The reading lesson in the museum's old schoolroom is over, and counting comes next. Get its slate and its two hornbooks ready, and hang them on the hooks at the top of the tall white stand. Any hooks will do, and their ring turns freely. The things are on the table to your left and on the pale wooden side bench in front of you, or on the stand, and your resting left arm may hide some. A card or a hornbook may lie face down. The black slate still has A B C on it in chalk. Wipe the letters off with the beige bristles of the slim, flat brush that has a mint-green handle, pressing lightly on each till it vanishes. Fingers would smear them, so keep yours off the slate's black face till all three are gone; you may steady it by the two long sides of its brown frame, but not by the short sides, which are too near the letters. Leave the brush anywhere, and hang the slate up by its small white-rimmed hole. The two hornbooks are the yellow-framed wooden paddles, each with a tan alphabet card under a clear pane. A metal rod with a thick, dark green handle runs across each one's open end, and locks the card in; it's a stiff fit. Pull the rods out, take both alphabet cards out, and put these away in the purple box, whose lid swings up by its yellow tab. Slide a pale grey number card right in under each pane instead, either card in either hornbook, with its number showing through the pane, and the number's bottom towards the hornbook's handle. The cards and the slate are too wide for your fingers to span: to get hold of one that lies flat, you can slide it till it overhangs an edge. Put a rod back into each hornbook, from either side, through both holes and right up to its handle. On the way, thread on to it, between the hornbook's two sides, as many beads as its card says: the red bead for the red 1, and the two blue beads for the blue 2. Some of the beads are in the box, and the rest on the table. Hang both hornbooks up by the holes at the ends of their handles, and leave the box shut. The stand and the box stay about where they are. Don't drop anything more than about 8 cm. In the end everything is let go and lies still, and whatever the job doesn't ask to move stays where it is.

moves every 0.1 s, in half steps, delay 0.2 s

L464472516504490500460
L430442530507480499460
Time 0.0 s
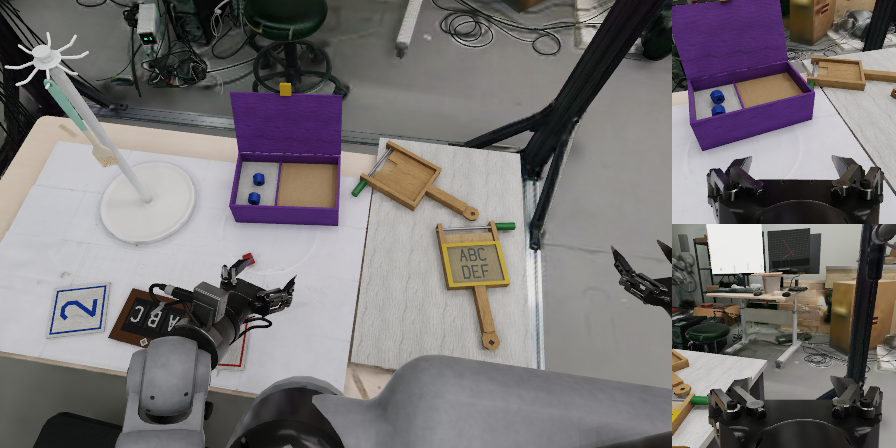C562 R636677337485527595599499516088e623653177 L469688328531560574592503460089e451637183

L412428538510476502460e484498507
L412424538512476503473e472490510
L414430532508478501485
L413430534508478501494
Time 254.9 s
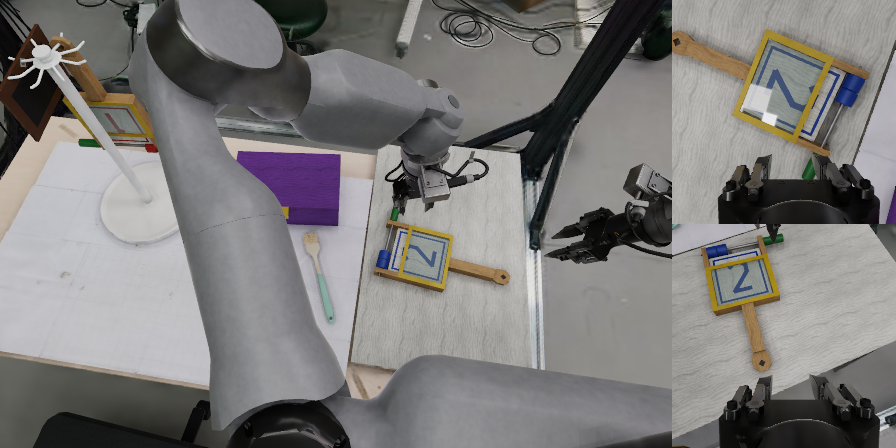C562 R597684338466592519550500587041e669566259 L541697361512599504402512486045e465569329

R494498498e484470513 L519504473488468493500
R494498498e481464516 L518504477490466494500
R499496497 L519504473488466493500e497506501
R497496497 L523504470488468493500e497508501
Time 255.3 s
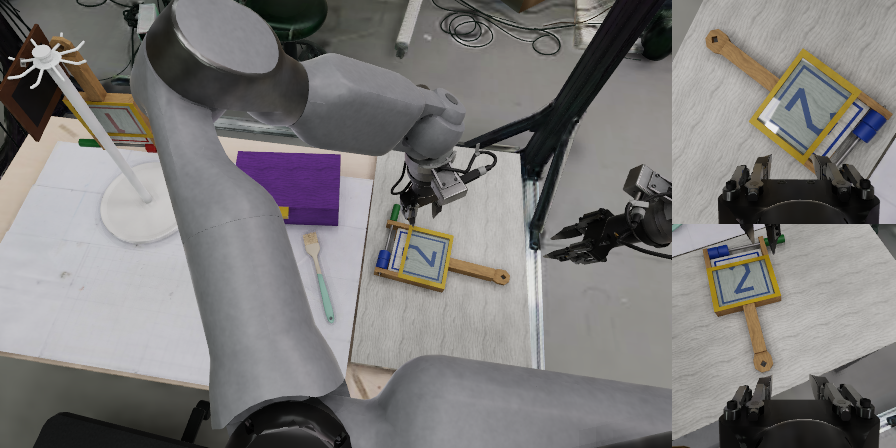C562 R596684338466592519549501587041e668563260 L545698357516599500409515462045e464572329

R494496498 L515506474489468496500
R494498498e486478509 L521506470488468493500
R494498498e482474512 L521504470488468493500
L521504470486468492500
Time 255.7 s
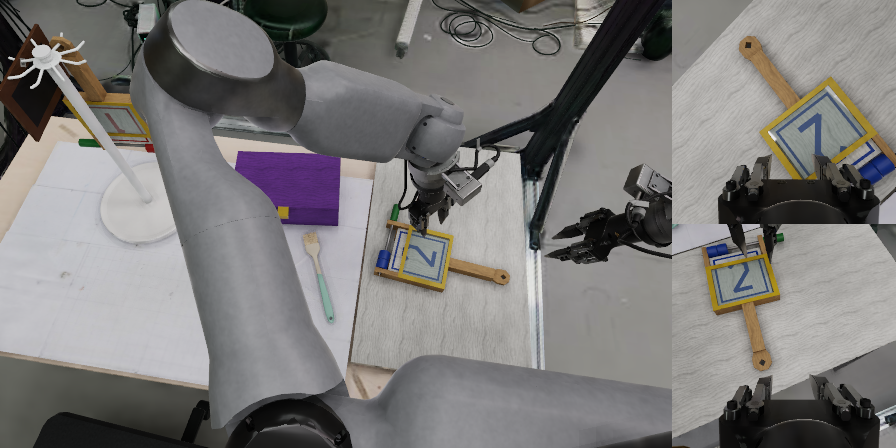C562 R596684338466592519549501587041e666561261 L549698352522598496422515439045e463574330

L520504471486466492500
L520504471488466493500
R496498499 L521504470488468493500
Re489484506 L518504471488472493500e492510499
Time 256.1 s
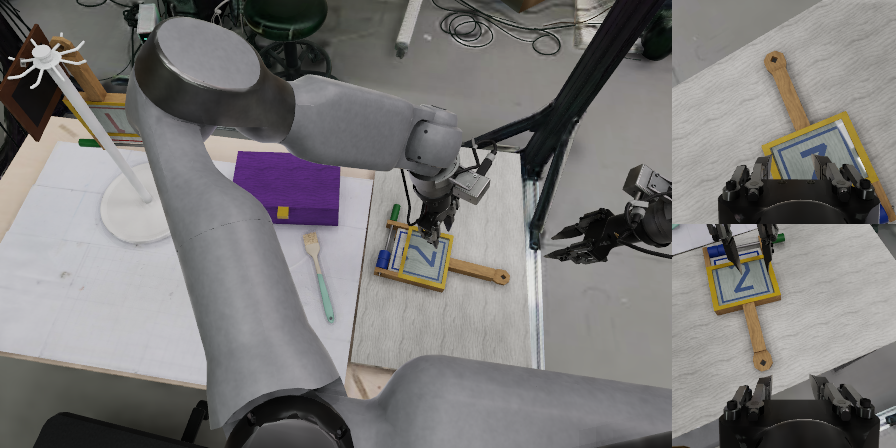C562 R596684338466592519549501587041e664558263 L553699348529596494441513420045e459579329

Re486482507 L514504475489476496500e498500499
L507504481492480499500
L505502487496490499500
L503502486496492499500
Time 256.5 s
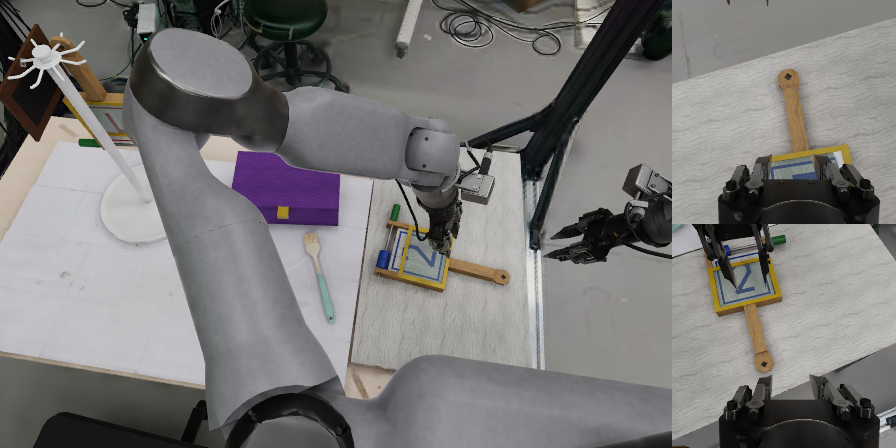C562 R596684338466592519549501587041e663556264 L557700343534594494460509409045e457581329

L505502487494488498500e508484501
L506502485494488498500e513480501
Re491488505 L500502489496490500500
Re491488505 L503502486496488500500
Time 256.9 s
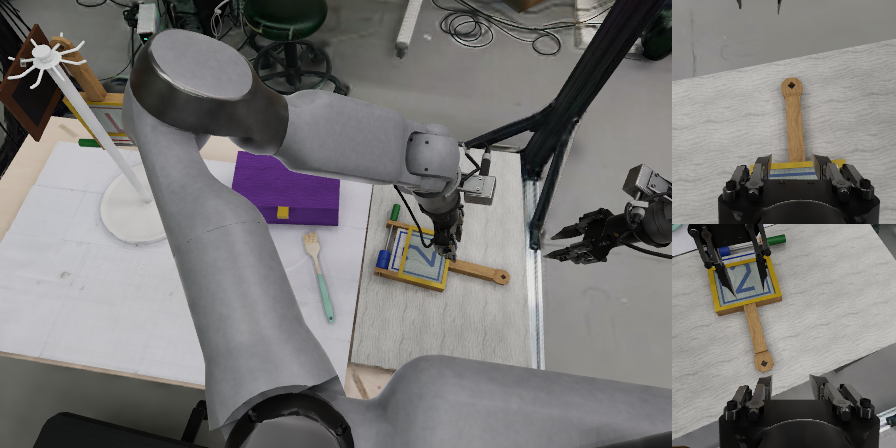C562 R596684338466592519549501587041e663556264 L559700341537593494468506406045e457582329

L503502488496492499500
L500502489e511482500
L499502497e513478501
L494502500
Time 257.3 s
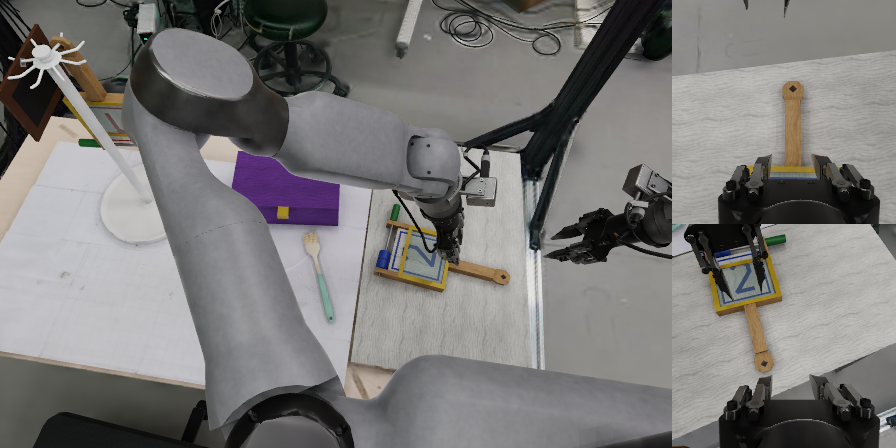C562 R596684338466592519549501587041e662554265 L560700340538592494474505404045e458581329

L496502500
L496500499
hold
hold
L496502499
L496502499
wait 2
L499518497503500514500
L501536498507502526500
L508538497505506526500e603472522
